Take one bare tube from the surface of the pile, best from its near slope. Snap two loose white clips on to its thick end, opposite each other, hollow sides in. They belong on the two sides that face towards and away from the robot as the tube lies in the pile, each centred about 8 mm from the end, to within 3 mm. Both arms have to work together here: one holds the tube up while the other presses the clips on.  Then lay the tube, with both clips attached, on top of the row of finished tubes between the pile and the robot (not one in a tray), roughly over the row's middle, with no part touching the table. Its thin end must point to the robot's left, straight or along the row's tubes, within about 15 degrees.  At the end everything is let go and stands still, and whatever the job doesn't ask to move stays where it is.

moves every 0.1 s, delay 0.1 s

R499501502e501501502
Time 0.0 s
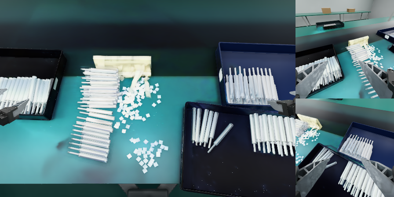C564 R599631315478581554594502535082e614581202 L401631318534556576591501459083e388609194

R496502508501497500500e503503507
R491504516503494501500e505506515
R484506524504491502500e507509523
R478509531504489502500e508511531
R470512536505486501500e507513539
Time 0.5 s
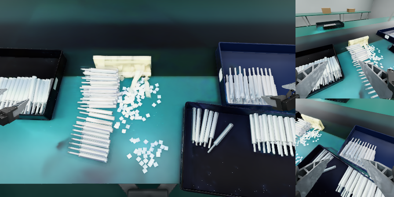C564 R595633322473579555590500544082e616584209 L401631318534556576591501459083e388609194

R463516539506482501500e506514545
R455518540506479500500e503515551
R448521539505478499500e498515556
R439522537505475498500e493514560
R434525532505472496500e487513563
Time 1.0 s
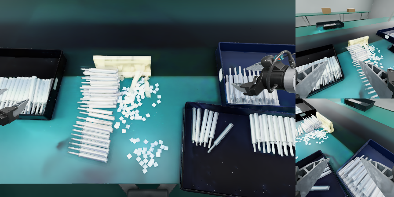C564 R576643342455574551569493572082e617590233 L401631318534556576591501459083e388609194

R429528526504470494500e480511564
R427530520504468492500e473509565
R427531513504466491500e467507563
R430532506503465488500e460504560
R435531501503465486500e455502556
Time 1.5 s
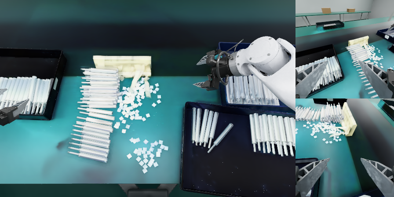C564 R543659352444579527518480596082e606595263 L401631318534556576591501459083e388609194

R441529498503465485500e451500550
R450527496504466483500e448498544
R457524496504467482500e447496538
R465519497504468481500e446495532
R472514499504471481500e448494525
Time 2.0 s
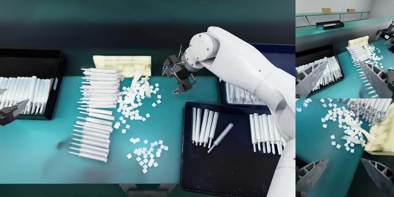C564 R519674351463593501452480586082e582595286 L401631318534556576591501459083e388609194

R478509501504474482500e452494519
R483505503504477483500e457494514
R487502505504481485500e463494510
R490499505504485488500e470495506
R493498504503489491500e479496504
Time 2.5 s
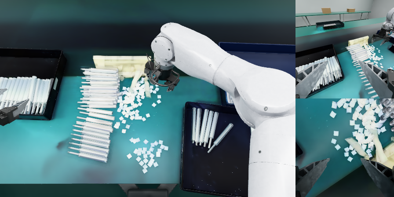C564 R511678352495600499417497555082e561592294 L401631318534556576591501459083e388609194

R495498503502494495500e487497502
R498498502e495499501
R500499501
hold
hold
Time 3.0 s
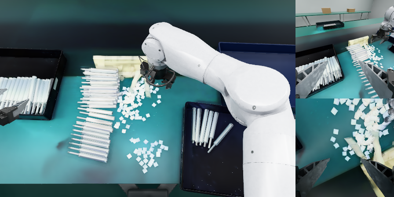C564 R510677353500600500414500551082e557592295 L401631318534556576591501459083e387608194

hold
R500503500500499500460 L502501500499503503460
R500506499500499500460 L504501501497507506460
R500509499500499500460 L504501502495511510460
R500510498499499500473 L503501502495512512469
R500507498499499500486 L502500502497508507481
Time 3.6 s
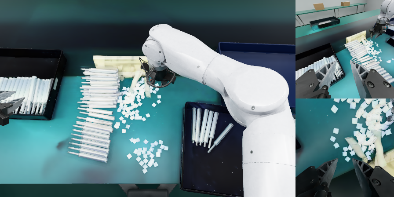C564 R511679353500600500413500550032e556593295 L403632318536563569585508449030e385605198

R499506499 L503500502497508507494e494498514
R499506499 L502501501496510510500e493498517
R499506499e497497500 L504498503497508507500
R500506499500499500500e497496500 L503499503497507507500
R501503501 L502501501496509509500
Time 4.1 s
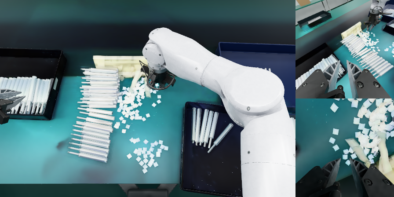C564 R510683352500600499413500549023e556593295 L404632319536573559575516435018e381601206

R500503500 L503500501496509508500
R499504500 L503500502496509508500e495499518
R499505500 L503501502496511510500e495499520
R499505499 L504498504498509508500
R499505499 L504499503497509508500
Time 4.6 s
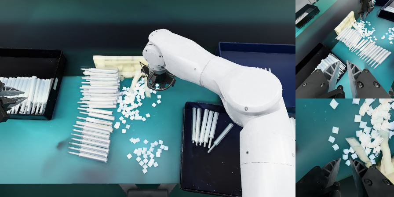C564 R511684353500600500413500549023e555593295 L406633319532582547559522422018e379598214

R499505500 L504501501495512510500
R499504500 L503500502496508508500
R499504499 L503500502497508508500
R500505499 L503501501495511510500
R500504499 L503500502496508507500
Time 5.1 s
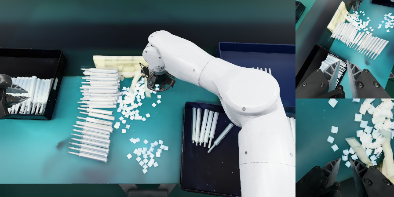C564 R511686353500600500413500548023e554594295 L407633319525590536541524412018e378593222

R500503499 L502500502498506506500
R499503500 L501501501497507507500
R499503500 L503500501498505504500
R499502499 L502499501
hold
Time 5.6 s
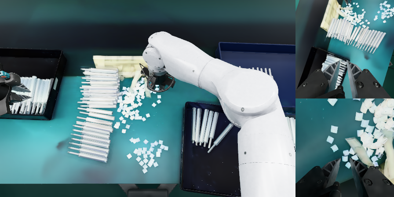C564 R511687352500600500413500549023e554595295 L408634319520593530529523407018e377589228

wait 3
L503501502e500498503
L511505509499503501500e500494512
L523510517498505502500e502488524
L534517523498506502500e504484534
L542524524497507503500e508481542
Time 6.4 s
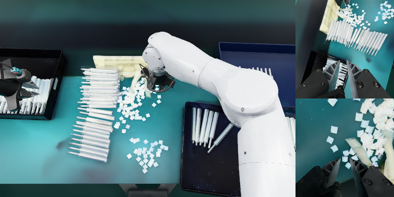C564 R510687352500600500412500548023e554595295 L417637326520594528524523406018e379585237

L546529524496508504500e513480549
L550535521495508505500e519480554
L550541516495508507500e525482556
L548543512495508509500e530485555
L544544507496507509500e534489552
